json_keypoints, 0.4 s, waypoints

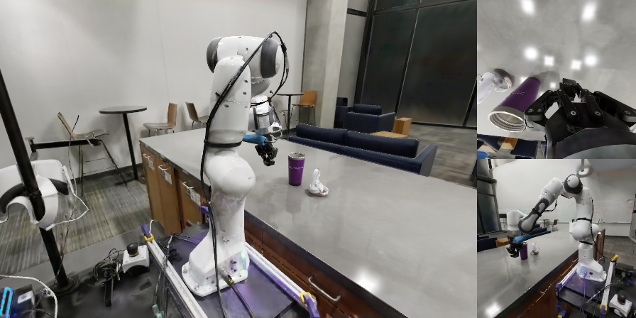R 297 -469 188, -3 -18 -98, 100 9 -4, 36. Camera -525 341 618, 75 -56 -34, -60 -80 -2
{"arm": {"points": [300.5, -447.1, 306.4, 269.3, -471.0, 189.6, 324.9, -466.2, 187.1]}}

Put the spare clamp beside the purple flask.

{"arm": {"points": [298.5, -503.8, 277.7, 288.9, -527.8, 160.1, 309.2, -526.3, 159.9]}}
